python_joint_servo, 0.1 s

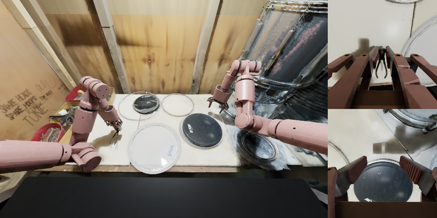R joints -40 95 123 -72 -24 108 26, 590 -351 82, 11 -9 -99, -67 -74 -1, 71. L joints -120 -111 104 -108 3 134 -29, 438 280 69, 4 -4 -100, -9 -100 4, 17. Torso joints 74. Base. Camera 59 1 643, 69 0 -73, 1 -100 0
right.servo_j([-0.703, 1.657, 2.149, -1.259, -0.418, 1.880, 0.458])
right.gripper.move(0.071)
left.servo_j([-2.103, -1.938, 1.817, -1.885, 0.060, 2.344, -0.503])
left.gripper.move(0.017)
torso.move(0.074)
base.move(0.000, 0.000, 0.000)

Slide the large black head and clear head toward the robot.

right.gripper.move(0.072)
left.servo_j([-2.100, -1.866, 1.852, -1.929, -0.065, 2.324, -0.293])
left.gripper.move(0.000)
